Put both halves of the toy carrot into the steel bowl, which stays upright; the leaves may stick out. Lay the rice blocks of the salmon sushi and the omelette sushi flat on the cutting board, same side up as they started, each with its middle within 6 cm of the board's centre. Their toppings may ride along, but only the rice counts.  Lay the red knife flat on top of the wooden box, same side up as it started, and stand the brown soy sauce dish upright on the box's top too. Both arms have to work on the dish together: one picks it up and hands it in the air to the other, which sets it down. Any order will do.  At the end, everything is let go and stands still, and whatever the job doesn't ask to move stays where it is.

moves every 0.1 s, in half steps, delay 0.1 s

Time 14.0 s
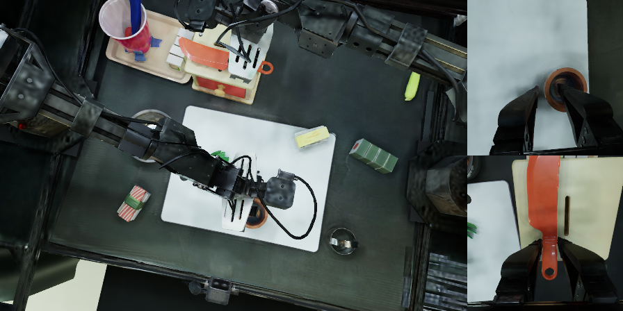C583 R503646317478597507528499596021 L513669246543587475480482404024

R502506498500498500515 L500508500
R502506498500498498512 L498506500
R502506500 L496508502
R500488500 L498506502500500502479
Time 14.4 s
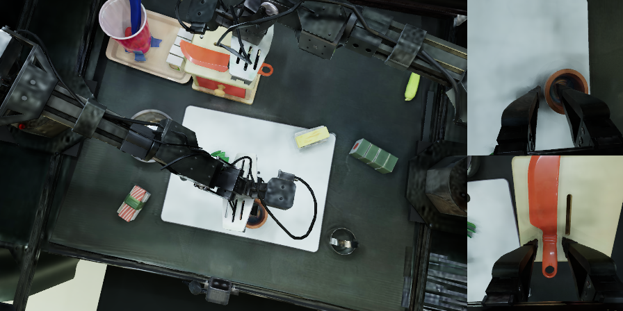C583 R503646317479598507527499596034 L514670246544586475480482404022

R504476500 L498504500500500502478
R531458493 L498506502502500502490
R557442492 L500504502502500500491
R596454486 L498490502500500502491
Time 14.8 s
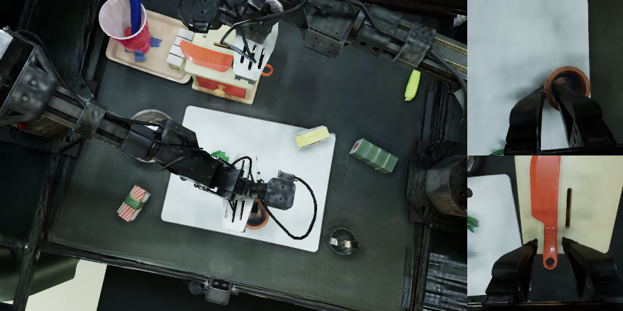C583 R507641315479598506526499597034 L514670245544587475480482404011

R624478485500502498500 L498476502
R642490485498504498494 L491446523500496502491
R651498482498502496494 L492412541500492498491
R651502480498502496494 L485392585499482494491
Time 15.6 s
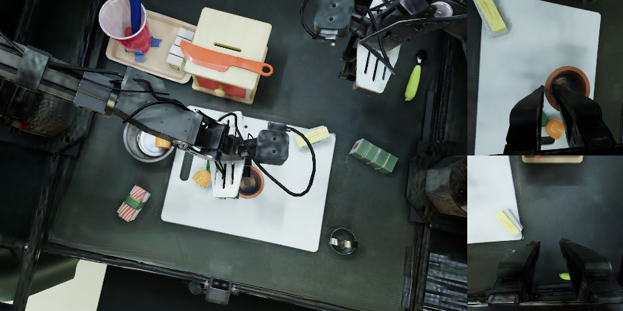C583 R556634307480598508526498597027 L506647272546587485501482402011

R553514492496502496500 L460418643500460498491
R529514495496502496500 L460418643500462498491
R514516500494502495500 L459420640500464498491
R506518503494500495500 L462432625500470500491
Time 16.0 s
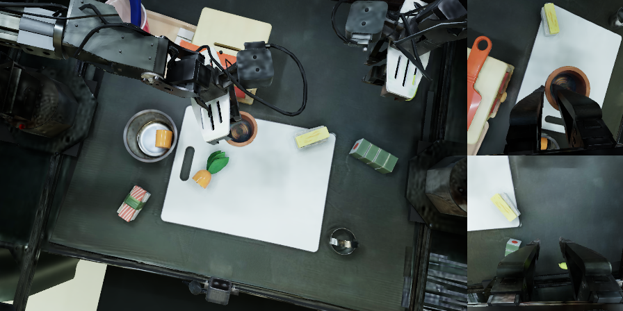C583 R561633305480598508526498596027 L501635293549587494520482404010

R504516502494500495500 L466440607500476500491
R504516502496502496500 L480452574500486498491
R502516502496502496500 L490460551500492496491
R502514502 L497472526
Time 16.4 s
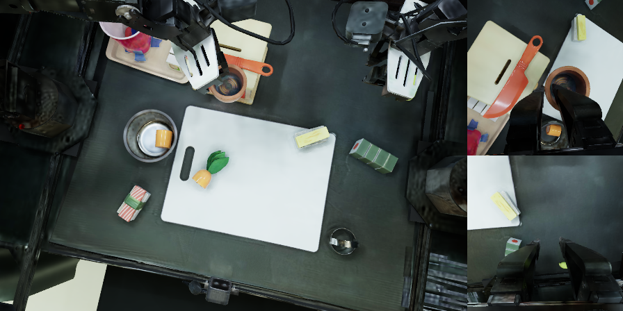C583 R561634305481598507526498597027 L496629307548588499531482406010

R502510502 L503478512
R502504502 L505482507
L505484507
L505484507
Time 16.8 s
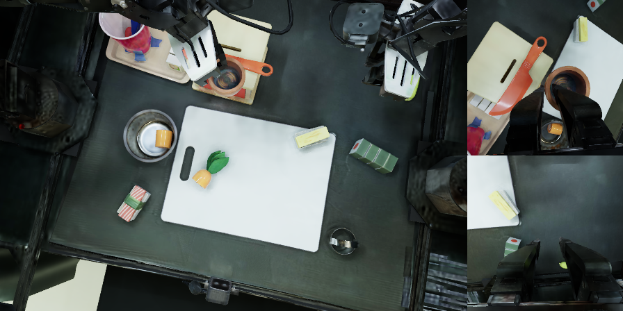C583 R561635306482598506526499596027 L495627308548588499531482407010

L503488506
L504494504
L502496502
hold
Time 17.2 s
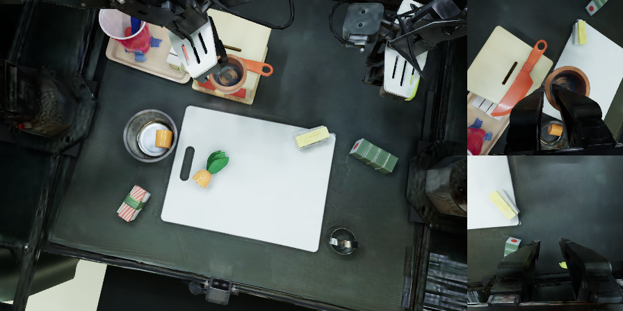C583 R561635306482598506527499596027 L496626309549587500531482407010

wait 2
R486496498500498502500
R474492495500496504500
R439478487505486513500
R407464484508478521500
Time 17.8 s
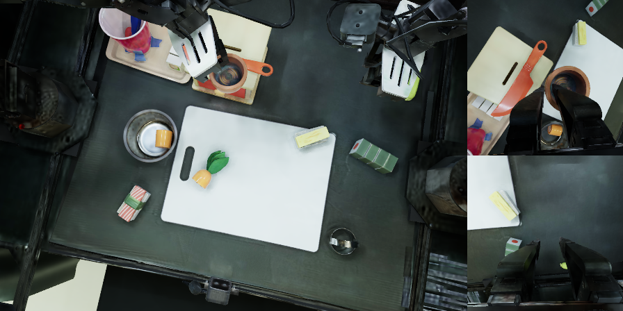C583 R556635305479598506524499597027 L496626309550587500531482407010

R378452477513466532500
R366446475514460538500
R358442473515454544500
R356442472517452546500
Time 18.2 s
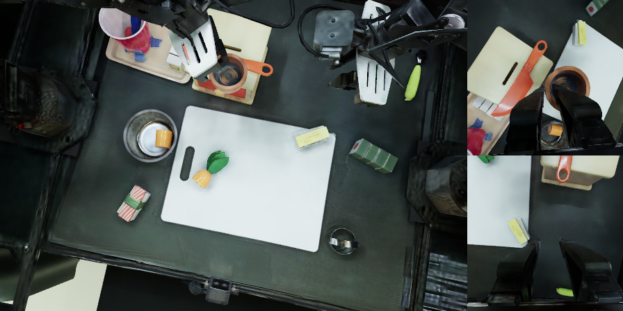C583 R537629301460592506503495600027 L496626309550587500531482407010

R358440473517456544500
R360442471514460542500
R380446473510468533500
R398450477507476527500
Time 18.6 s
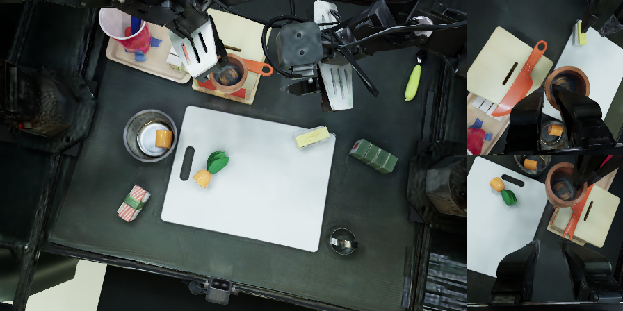C583 R514622297440580501481485597027 L496626309550587500531482407010

R427458484506486519500
R449466488505490513500
R471472491503494508500
R483478494503496506500
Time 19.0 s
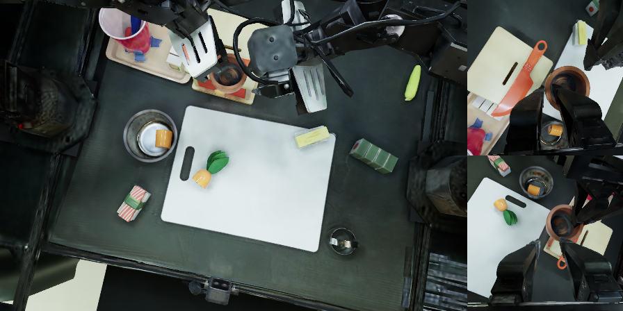C583 R505619296435576498476482595027 L496626309550587500531482407010

R488478495503498506500
R491478493501496506500
R493480493502496504500
R492480495
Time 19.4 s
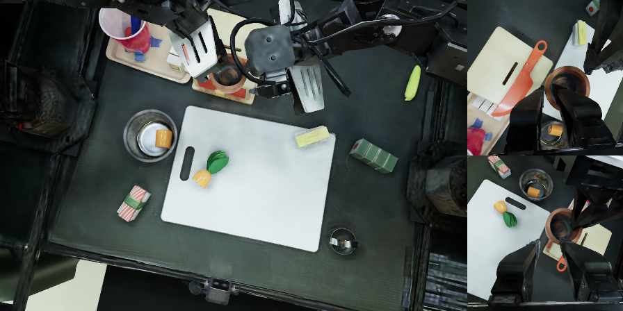C583 R504618296434575498476481595027 L496626309550587500531482407010

R494486495
R496488496
R498494498
R500496498
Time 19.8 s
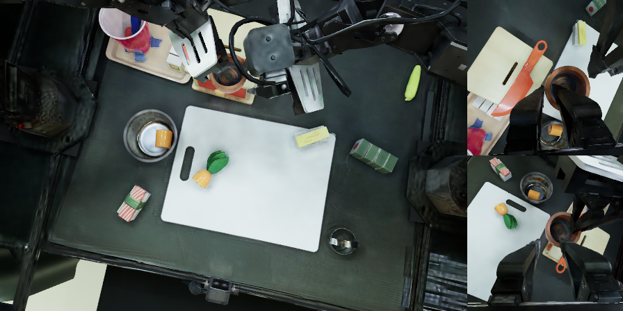C583 R504617295434575498475481595027 L496626309550587500531482407010

hold
R500496500
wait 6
R498504502496492498500
R496512502494484495500
R482532502494488495500
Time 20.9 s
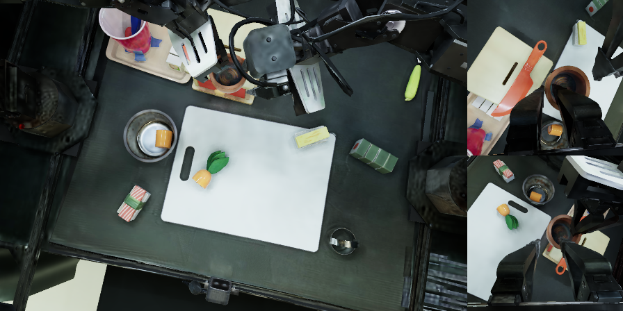C583 R503616294434575493469481593027 L496626309550587500531482407010

R469550507494496497500
R469544505
R476538501
R484524498
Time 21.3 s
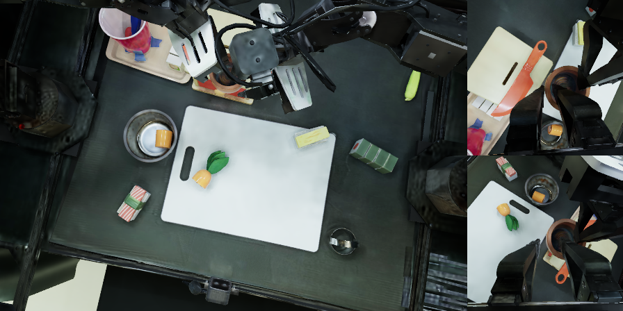C583 R499622295435575491468483593027 L496626309550587500531482407010

R490514497
R496510500
R498510500
R496508500500500498495
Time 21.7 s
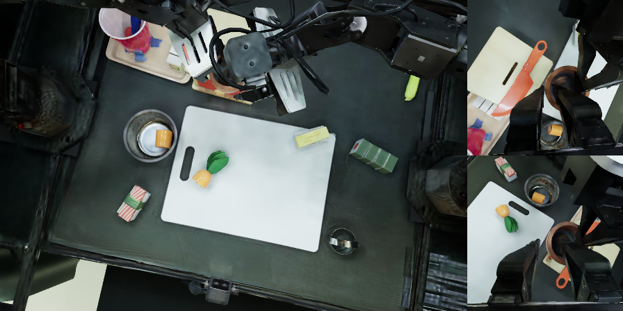C583 R498623295434575491468483593027 L496626309550587500531482407010

R498510502498500498495
R498510500500500498495
R498504500
R498502502500500500479
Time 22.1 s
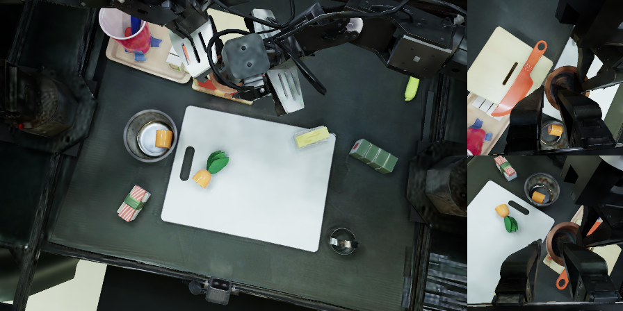C583 R498624295435575491467483593020 L496626309550587500531482407010

R500502500500500500480
R500502498500500500489
R500500500500500500490
R500500500500500500490
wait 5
L498500500500500500515
L498500500500500500515
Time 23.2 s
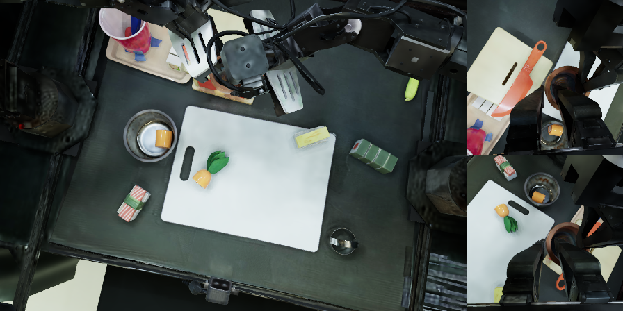C583 R497624295435576491467483593011 L496626309550587500531482407017

L498502500500500500511
hold
hold
hold
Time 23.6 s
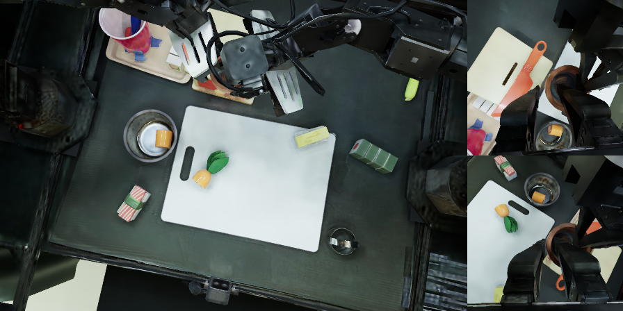C583 R497624294435576491467483593011 L496625309550586500531482407024

hold
L494492501
L488484501
L480470500
L476460499
R502504514 L456452479
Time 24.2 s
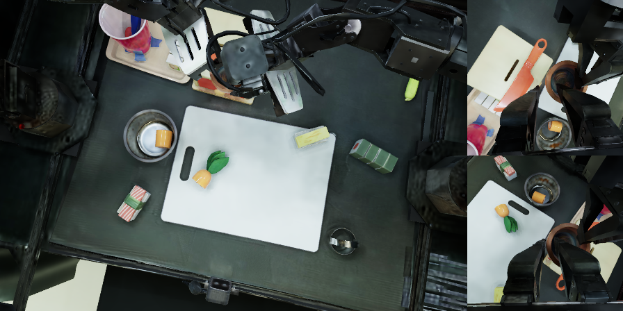C583 R497624294435576491467483593011 L492621309549587500531482407024

R503508525500496500491 L438448463
R508518559500488500491 L415466427
R508522591502482502491 L400496399
R511526618502478502491 L414532386499502508500
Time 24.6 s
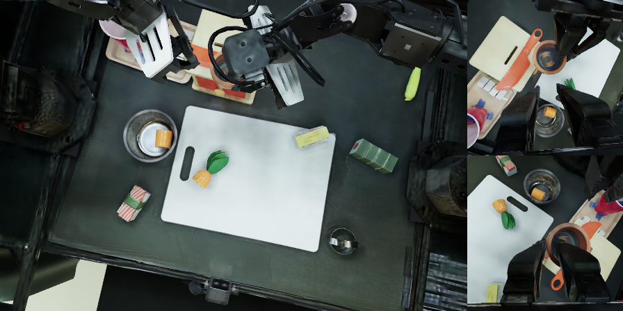C583 R498628302436576486460483590011 L479614299551586500533480408024

R513530626502472504491 L434558386499500512500
R512524612502476504491 L469594394497488526514
R510520596500480504491 L495616399494476540514
R505510563500488502491 L517630415493470548516
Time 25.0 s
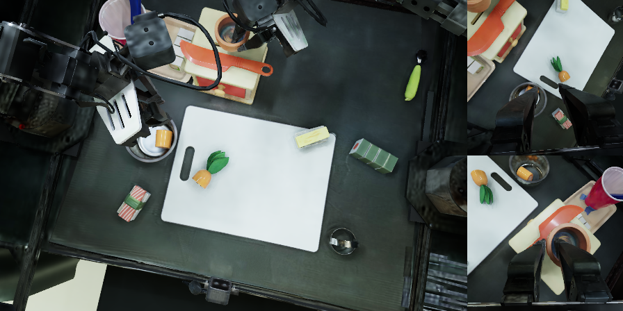C583 R501634322438575478448481583011 L472626280541591500544481412036

R502500540500492502491 L530622425493468548509
R500494520 L538616428491468545512
R499492508 L538612426491470543509
R500490504 L533600433492476535511
